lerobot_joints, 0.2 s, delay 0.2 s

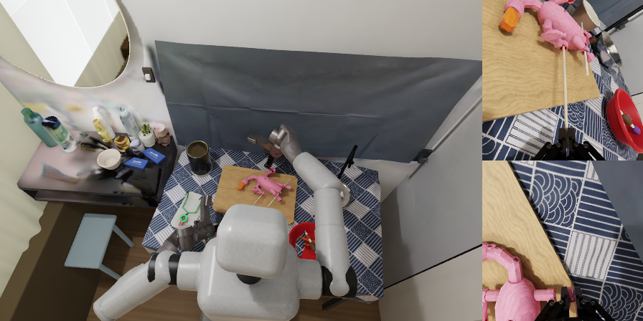R joints 90 2 -126 -33 69 48 48, 590 -74 63, 8 12 -99, 83 -55 0, 8. L joints 26 45 19 -126 -74 27 0, 299 51 58, 48 -77 -41, -33 -60 73, 3. Camera -181 10 1243, 56 4 -83, 7 -100 0
{"right_j1.pos": 90.4, "right_j2.pos": 2.0, "right_j3.pos": -126.5, "right_j4.pos": -33.3, "right_j5.pos": 69.3, "right_j6.pos": 48.2, "right_j7.pos": 48.1, "right_grip.pos": 11, "left_j1.pos": 25.8, "left_j2.pos": 44.7, "left_j3.pos": 18.9, "left_j4.pos": -125.8, "left_j5.pos": -73.5, "left_j6.pos": 27.2, "left_j7.pos": -0.3, "left_grip.pos": 4}

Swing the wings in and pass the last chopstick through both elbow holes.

{"right_j1.pos": 90.4, "right_j2.pos": 2.0, "right_j3.pos": -126.5, "right_j4.pos": -33.3, "right_j5.pos": 69.3, "right_j6.pos": 48.2, "right_j7.pos": 48.1, "right_grip.pos": 0, "left_j1.pos": 22.9, "left_j2.pos": 42.9, "left_j3.pos": 20.4, "left_j4.pos": -124.6, "left_j5.pos": -73.7, "left_j6.pos": 28.6, "left_j7.pos": 0.8, "left_grip.pos": 0}
